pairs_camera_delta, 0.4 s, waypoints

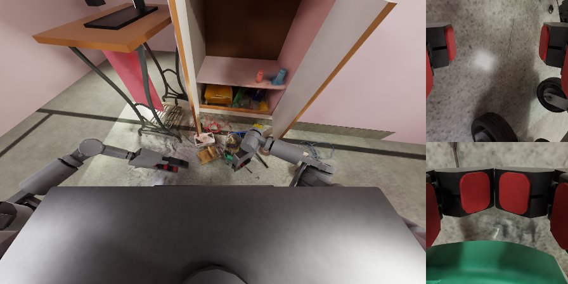R 209 197 943, 1 54 84, -83 47 -29, 1. L -219 173 808, 69 34 64, 73 -32 -61, 106. Base. Camera 931, 0 -54 -84

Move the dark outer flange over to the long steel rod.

R: position x=+0 y=+3 z=+5 grip=-1 | L: position x=+0 y=+0 z=+0 rotation rx=+0.1 ry=+0.1 rz=+0.0 | base forward=+0 left=+0 turn_left=+0.0
